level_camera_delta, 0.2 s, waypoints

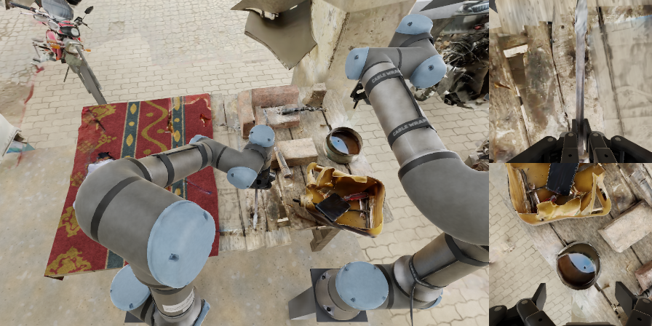R 440 679 657, 0 100 -1, -90 0 44, 87. L 57 915 485, 0 100 -1, -100 0 6, 11. Camera 990, 1 84 54, 100 -1 0

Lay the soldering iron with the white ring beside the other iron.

R500500500500500500501 L500473501501500500489
